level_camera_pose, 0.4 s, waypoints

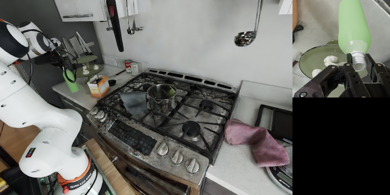R -635 342 982, 1 89 46, -100 0 2, 26. Camera 583, -6 56 83, 99 10 0
R341585496501589546400500502026

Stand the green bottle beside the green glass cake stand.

R340593502500588547400501498000
